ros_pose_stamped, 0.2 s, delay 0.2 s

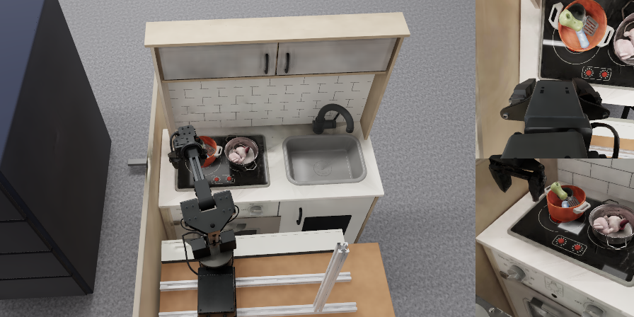R 226 64 106, 16 8 -98, 11 -99 -6, 56. Camera -490 -46 1172, 56 -2 -83, -4 -100 -1
pose: {position: {x: 0.2258, y: 0.0642, z: 0.1060}, orientation: {x: -0.995, y: -0.052, z: -0.081, w: 0.034}}
gripper: {position: 0.0560}

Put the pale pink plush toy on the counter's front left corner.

pose: {position: {x: 0.2427, y: 0.0344, z: 0.1055}, orientation: {x: -0.997, y: 0.018, z: -0.067, w: 0.025}}
gripper: {position: 0.0456}
